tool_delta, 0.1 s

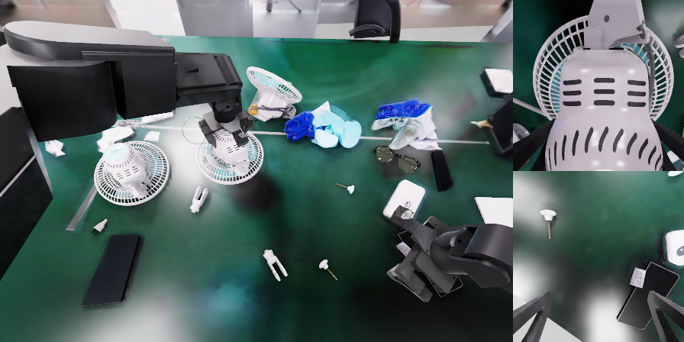R 300 498 86, -15 98 15, 71 0 70, 99. L -88 521 416, -2 100 -3, -87 -3 -49, 87. Base. Camera 633, -1 86 51, 100 1 0

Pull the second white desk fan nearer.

R500500500500500500501 L494500477500498500459 B500500500
